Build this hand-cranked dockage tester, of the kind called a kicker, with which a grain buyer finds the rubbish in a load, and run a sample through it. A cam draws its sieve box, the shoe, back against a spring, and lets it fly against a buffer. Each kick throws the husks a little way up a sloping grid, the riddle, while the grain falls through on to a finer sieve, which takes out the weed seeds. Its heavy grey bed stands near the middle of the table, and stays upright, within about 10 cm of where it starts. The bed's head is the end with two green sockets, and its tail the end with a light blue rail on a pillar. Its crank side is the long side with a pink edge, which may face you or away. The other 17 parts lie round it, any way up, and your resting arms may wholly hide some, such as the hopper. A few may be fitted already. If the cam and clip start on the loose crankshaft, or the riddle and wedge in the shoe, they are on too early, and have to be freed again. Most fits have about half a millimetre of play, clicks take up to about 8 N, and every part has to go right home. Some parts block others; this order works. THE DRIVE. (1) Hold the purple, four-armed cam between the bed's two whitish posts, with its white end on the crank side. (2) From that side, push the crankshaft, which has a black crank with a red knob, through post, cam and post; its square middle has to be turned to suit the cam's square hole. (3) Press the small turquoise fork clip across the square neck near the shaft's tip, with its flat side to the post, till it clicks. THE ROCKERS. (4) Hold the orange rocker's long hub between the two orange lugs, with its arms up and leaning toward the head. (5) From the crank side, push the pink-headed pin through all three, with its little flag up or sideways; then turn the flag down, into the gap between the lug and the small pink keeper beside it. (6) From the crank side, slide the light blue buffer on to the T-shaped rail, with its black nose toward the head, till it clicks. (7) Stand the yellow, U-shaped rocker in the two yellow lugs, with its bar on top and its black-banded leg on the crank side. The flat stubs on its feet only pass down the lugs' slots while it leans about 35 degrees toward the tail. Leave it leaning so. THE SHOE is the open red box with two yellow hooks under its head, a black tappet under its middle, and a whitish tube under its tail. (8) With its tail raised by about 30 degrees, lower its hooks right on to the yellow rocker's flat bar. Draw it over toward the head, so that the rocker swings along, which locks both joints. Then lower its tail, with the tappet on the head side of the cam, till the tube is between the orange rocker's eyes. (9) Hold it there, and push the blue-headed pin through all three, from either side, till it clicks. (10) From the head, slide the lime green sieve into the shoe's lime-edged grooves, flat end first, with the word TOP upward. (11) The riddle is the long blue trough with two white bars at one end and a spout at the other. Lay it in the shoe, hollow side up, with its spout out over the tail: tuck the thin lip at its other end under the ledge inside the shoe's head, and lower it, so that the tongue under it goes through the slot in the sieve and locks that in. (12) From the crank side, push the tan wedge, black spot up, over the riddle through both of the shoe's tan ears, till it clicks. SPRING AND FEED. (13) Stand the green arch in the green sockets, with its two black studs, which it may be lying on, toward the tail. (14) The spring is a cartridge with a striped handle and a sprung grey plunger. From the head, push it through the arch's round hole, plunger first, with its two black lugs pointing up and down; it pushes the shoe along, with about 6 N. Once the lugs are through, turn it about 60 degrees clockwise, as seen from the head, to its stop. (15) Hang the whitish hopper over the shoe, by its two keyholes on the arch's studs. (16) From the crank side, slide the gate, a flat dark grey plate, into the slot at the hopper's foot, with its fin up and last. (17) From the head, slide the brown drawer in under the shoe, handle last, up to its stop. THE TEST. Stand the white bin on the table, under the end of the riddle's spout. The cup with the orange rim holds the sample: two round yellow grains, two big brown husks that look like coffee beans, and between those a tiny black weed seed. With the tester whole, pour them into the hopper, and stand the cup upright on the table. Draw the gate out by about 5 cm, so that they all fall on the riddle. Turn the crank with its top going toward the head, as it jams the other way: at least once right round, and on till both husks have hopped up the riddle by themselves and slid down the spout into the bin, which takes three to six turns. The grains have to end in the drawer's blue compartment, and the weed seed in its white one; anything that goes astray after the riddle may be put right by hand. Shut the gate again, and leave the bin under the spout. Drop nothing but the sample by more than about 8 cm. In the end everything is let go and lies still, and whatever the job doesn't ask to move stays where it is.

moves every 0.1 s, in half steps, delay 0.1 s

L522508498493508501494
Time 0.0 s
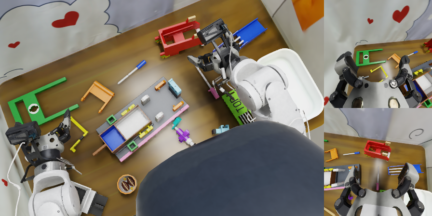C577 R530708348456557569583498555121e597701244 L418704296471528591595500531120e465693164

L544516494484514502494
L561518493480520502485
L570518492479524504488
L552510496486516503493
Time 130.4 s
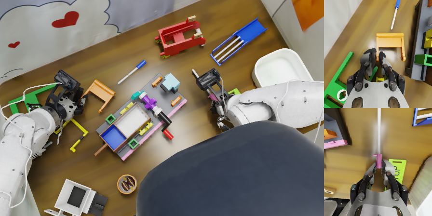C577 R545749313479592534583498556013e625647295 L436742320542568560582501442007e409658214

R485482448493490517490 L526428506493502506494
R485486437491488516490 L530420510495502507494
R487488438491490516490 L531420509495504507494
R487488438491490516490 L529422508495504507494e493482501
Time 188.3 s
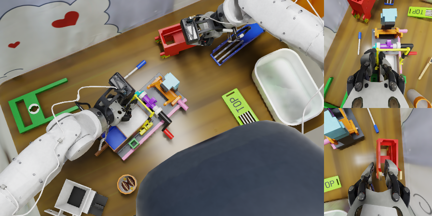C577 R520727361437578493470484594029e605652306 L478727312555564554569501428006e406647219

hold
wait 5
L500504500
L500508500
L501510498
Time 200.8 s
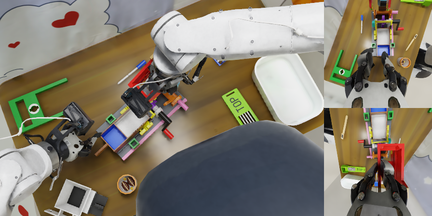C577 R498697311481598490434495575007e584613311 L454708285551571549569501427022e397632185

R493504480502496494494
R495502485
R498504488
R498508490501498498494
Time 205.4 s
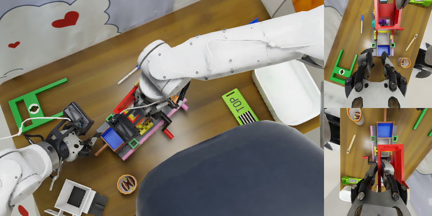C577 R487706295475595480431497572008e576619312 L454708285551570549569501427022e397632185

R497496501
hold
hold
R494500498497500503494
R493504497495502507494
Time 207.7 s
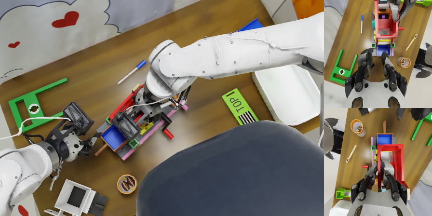C577 R483712292461586467431497572007e581629314 L454708285551570549569501427022e397632185

R503502503492500508494
R503502503492500508494
R503502503492500508494
R503502503492502508494
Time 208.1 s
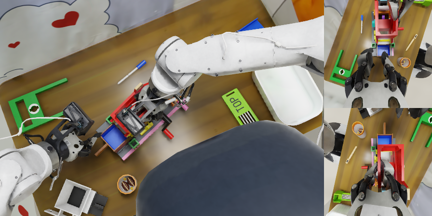C577 R484713293457582462431497572007e584632313 L454708285551570549569501427022e397632185

R504502502494502508494
R503504503492500508494
R503504503492500510494
R504504506492500510494
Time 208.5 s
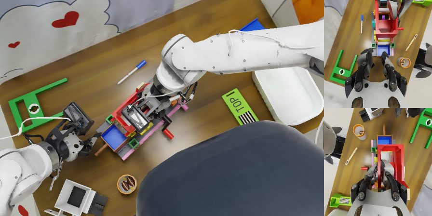C577 R485713293453578459431497573008e587634313 L454708285551570549569501427022e397632185

R505504504492500510494
R503504503492500508494
R503504503492502508494
R501502503496502505494
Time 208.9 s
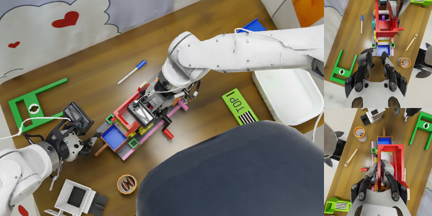C577 R485715294448572454431497573007e590637313 L454708285551570549569501427022e397632185

Re497492501
Re495488502
hold
hold
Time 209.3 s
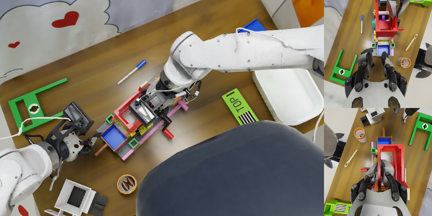C577 R486715294447571454432497573007e590637313 L454708285551570549569501427022e397632185

hold
hold
R500500500500500500521
R500500500500500500521
R500500500500498500515
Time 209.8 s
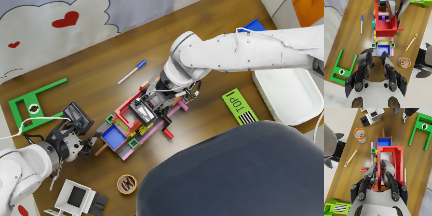C577 R485715294447571454432497573018e590637313 L454708285551570549569501427022e397632185

hold
hold
hold
hold
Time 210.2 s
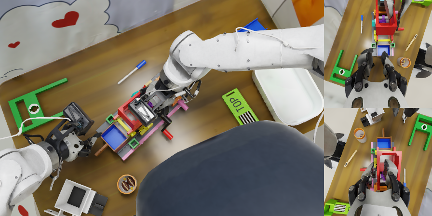C577 R485714294447571453432497573027e590637313 L454708285551570549569501427022e397632185

hold
R503500499
R506488502
R507476505
R508460523505502498500
R509450536509502495500
R505452556515504491500e496446500
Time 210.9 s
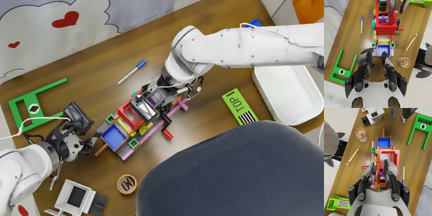C577 R487709297448573455432497573027e591633313 L454708285551570549569501427022e397632185

R502462568521504487500e485444500
R501474555519504491500
R498480556519504491500
R501486565521504485500
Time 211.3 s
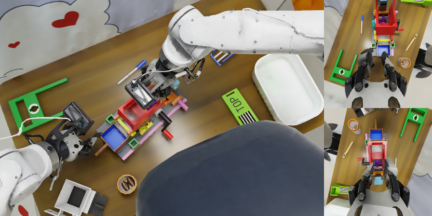C577 R488703308453581466433493574027e589624313 L454708285551570549569501427022e397632185

R497484559521504487500
R497490559521504487500
R499496569521504485500
R499496560518504488500
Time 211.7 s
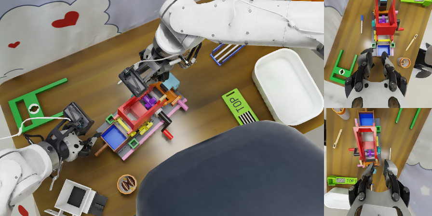C577 R488701319460589478434490575027e585619312 L454708285551570549569501427022e397632185

R500504558520504489500
R499512565523504486500
R499510554518504488500
R498522547515504491500
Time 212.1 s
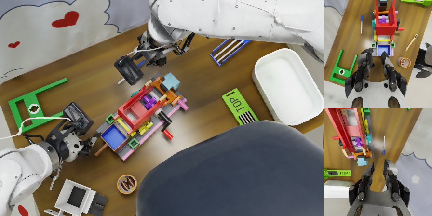C577 R488702333469595493435485574027e578617312 L454708285551570549569501427022e397632185

R499540554517504490500
R502544546514504488500e460510498
R501550539514502488500e458514498
R499554543515502489500
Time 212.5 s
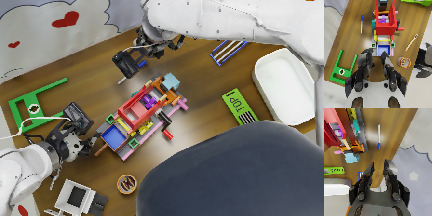C577 R488709344477597506436480574027e570619312 L454708285551570549569501427022e397632185

R500558537513502490500
R499564528509502493500
R496570520507502494500
R497560512504502495500
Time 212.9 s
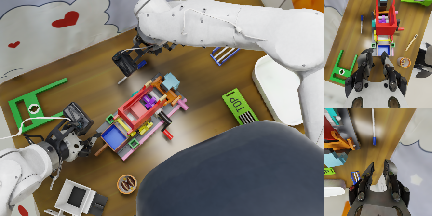C577 R488721352483597515435477573027e563625311 L454708285551570549569501427022e397632185

R493560501
R491568496
R495562491
R495554491
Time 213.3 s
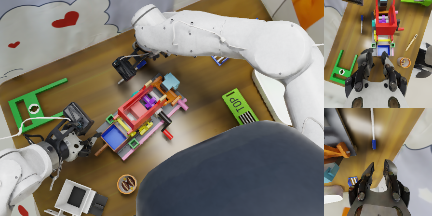C577 R486733353485597517435477573027e557633310 L454708285551570549569501427022e397632185

R493546495
R495544491
R496536494
R495526496
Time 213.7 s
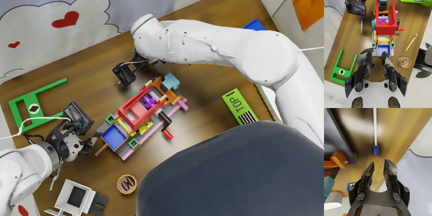C577 R485742352485597517435477573027e554639308 L454708285551570549569501427022e397632185

R497520497
R497516497
R497516497
R497516497
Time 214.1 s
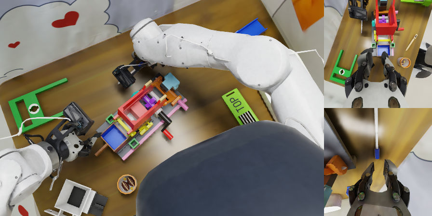C577 R485746351485597517435477573027e552642307 L454708285551570549569501427022e397632185

R497516497
R497516497
R499512497
R500506500
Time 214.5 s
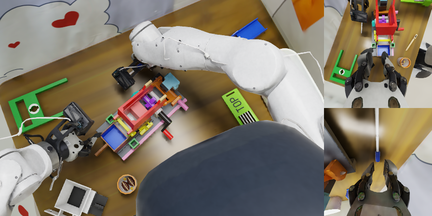C577 R484748351485597517435477573027e551644306 L454708285551570549569501427022e397632185

hold
hold
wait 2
R501506498
R501512498
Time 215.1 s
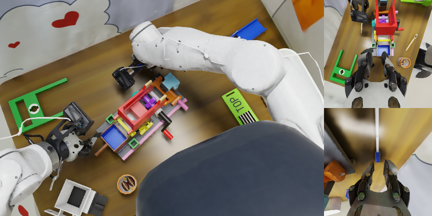C577 R484749351485597517435477573027e551645306 L454708285551570549569501427022e397632185

R501512498
R500512500501502498500
R500512500
R501510498
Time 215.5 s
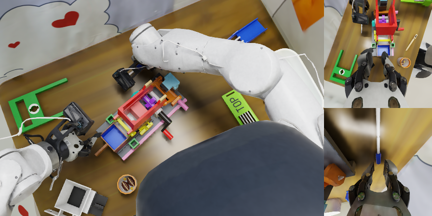C577 R484751351485597517436477573027e550646305 L454708285551570549569501427022e397632185

R499512502
R497512503
R500510500
R499512502
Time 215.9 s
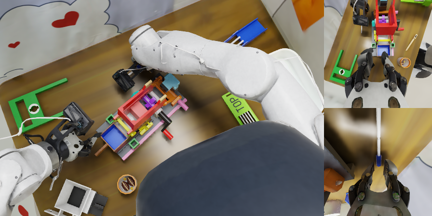C577 R484753351486597517436478573027e548649304 L454708285551570549569501427022e397632185

R498514504
R499512502
R500504500
R500500500
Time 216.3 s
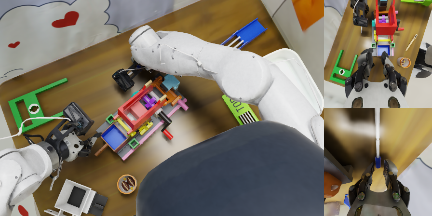C577 R483755352485597517436477573027e547650303 L454708285551570549569501427022e397632185

hold
hold
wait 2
R500500500500500500490
R500500500500500500490
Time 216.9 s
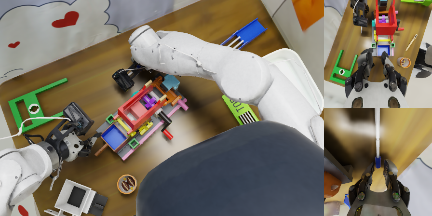C577 R483755352486597517436477573025e547650303 L454708285551570549569501427022e397632185

R501502498500500500494
hold
hold
hold
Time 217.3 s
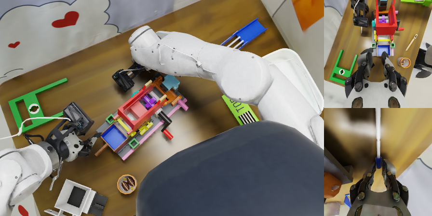C577 R483755351486597517436478573018e547650303 L454708285551570549569501427022e397632185

R502502501500500500483
R502502501500500500483
R502500501500500500488
R502500501500500500488
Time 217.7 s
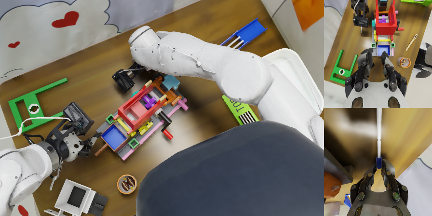C577 R483755351485597517436477573013e547650303 L454708285551570549569501427022e397632185

R502500501500500500488
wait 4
R501482503
R501464503
R501438507
R503426508
R502440510
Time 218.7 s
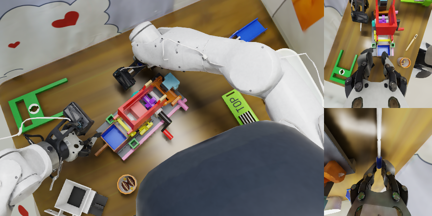C577 R485748352486598517436478573013e551644306 L454708285551570549569501427022e397632185

R506440507
R512434503
R511424509
R516428498499504502490
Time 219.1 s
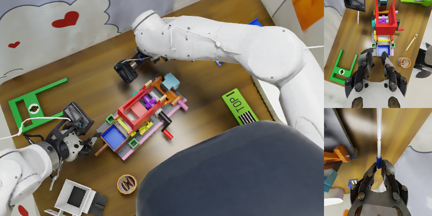C577 R488738352486598517436478573013e556636309 L454708285551570549569501427022e397632185

R521430487495506502490
R520436484495506502490
R523440477495510502490
R528446464491512501490
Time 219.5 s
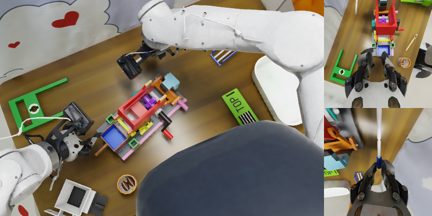C577 R493723350487598514440481577013e565626312 L454708285551570549569501427022e397632185

R531448461489512500490
R531448461491512501490
R530448458490512502490
R530448458488514502490
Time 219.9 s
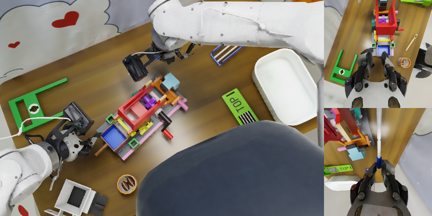C577 R500715342489599509446487583013e573619312 L454708285551570549569501427022e397632185

R532448459489516500490e551480497
R533450457489516500490e552486496
R526460459488514502490
R526468459486518503490
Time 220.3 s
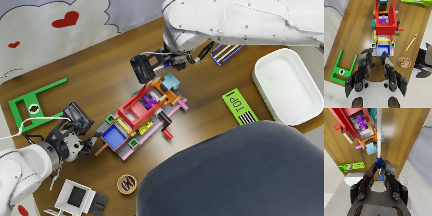C577 R508705332490599500458496590013e584614311 L454708285551570549569501427022e397632185

R528474453484524502490
R527484455482528501490
R525492456480530500490
R527498457480530500490
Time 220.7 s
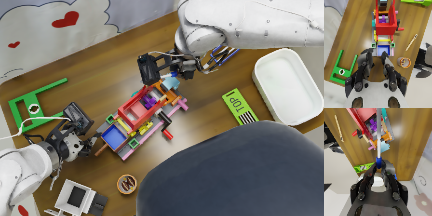C577 R514701322488599489475507597013e592612310 L454708285551570549569501427022e397632185

R526498454480530500490
R528498449481530499490
R528496442483528499490e550520488
R529496436485524500490e553524487 L514494512497500503500
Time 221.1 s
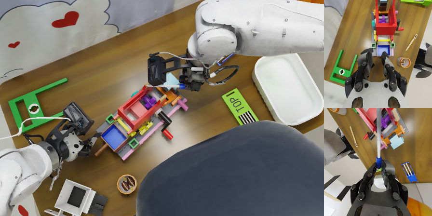C577 R519701311484596479498521598013e600614308 L454708285551570549569501427022e397632186

R525498430486520503490 L527490524495500507500
R522498438488516502490 L531482530497502507500
R523498440489514500490 L536484534494502508500
R524496436489516500490 L543486542492500510500
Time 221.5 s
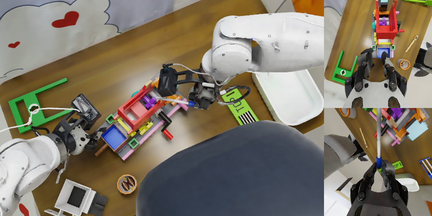C577 R525701298481594472512530594013e610617305 L458707289547575546569501428022e397632193

R524496432488516502490 L548486546492502510500
R518506440488518502490 L549490549492502510500
R514516450488520502490e536532482 L551494554491500511500
R513518458489518500490e530532484 L547498548492500510500e525516580
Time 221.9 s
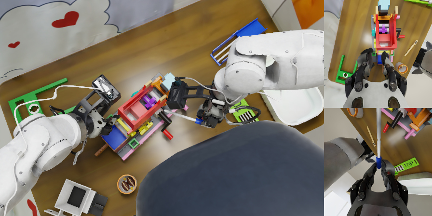C577 R529702286476592468525538589013e617620302 L467706298541582540569500428022e400633209

R503534473487520501490 L544510544492502510500e531522576
R492554488483526504490 L544526544492500510500
R497542497488520502490 L533520529496500505500
R497546501489520500490 L521526517497500503500
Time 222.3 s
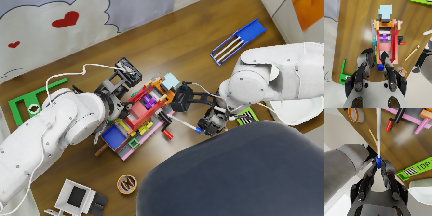C577 R529709281469588464537546581013e621627300 L476708307536586536569501427022e406637224

R486556507487524501490 L513538516
R494550504487520499490 L513534510
R495542502491516501490e497528503 L508524508
R492538503491516501490 L506520507
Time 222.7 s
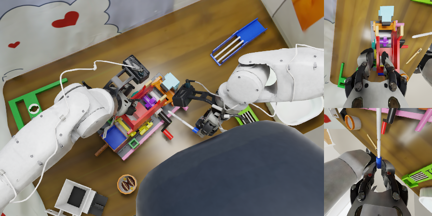C577 R527719282463585462548552571013e621631301 L479713310535587535569501428022e409639229

R492536503491516501490 L505518504
R491528505494512500490 L504516502
R495522502496508500490 L504512502
R495518502496506500490 L503510503
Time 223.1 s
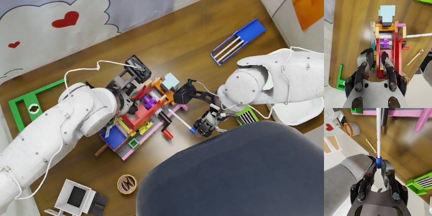C577 R525725282459583461554556563013e620635301 L480716311535587535569501428022e410640230

R497516501496506500490 L503508503
R497514503497506501490 L502508501
R497514501498506499490 L502508501
R497514503496506498490 L502510501
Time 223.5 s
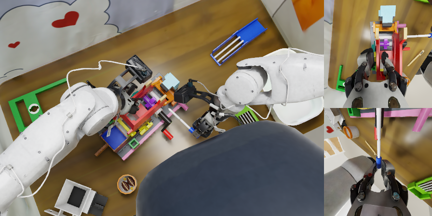C577 R525728283457582461556558559013e619636301 L480717311535587535569501428022e411641231

R495512502 L504508502
R497508503 L502506501
Re503508497
Re506508496
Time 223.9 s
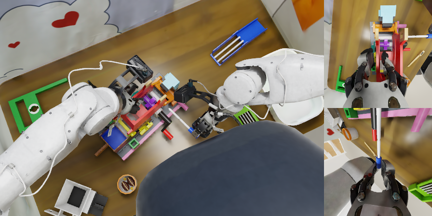C577 R525730283457581461558558557013e619637302 L481718312535587535569501428022e411641231

hold
hold
hold
hold
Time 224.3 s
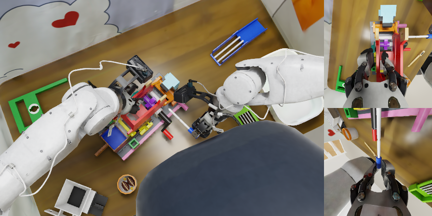C577 R524730283457581461558558557013e619638301 L481718312535587534569501428022e411642231

hold
hold
hold
hold
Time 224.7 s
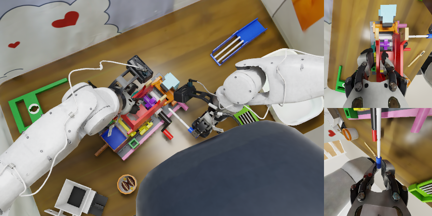C577 R524730283457581461558558557013e619638301 L481719312535587534569501428022e411642231

hold
hold
hold
hold
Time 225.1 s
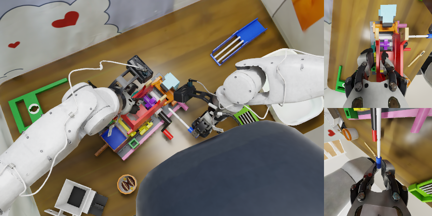C577 R524730283457581461558558557013e619638301 L481719312535587534569501428022e411642231

hold
hold
hold
hold
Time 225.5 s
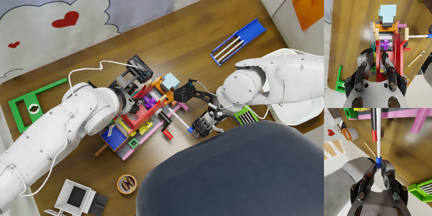C577 R524730283457581461558558557013e619638301 L481719312535587534569501428022e411642231

hold
hold
hold
hold
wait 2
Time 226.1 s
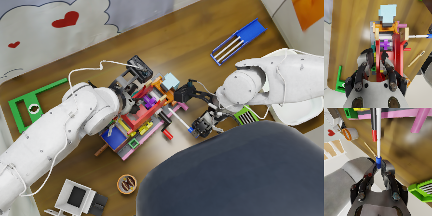C577 R524730283457581461558558557013e619638301 L481719312535587534569501428022e411642231

hold
hold
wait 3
L501502498497500501500
L501504498
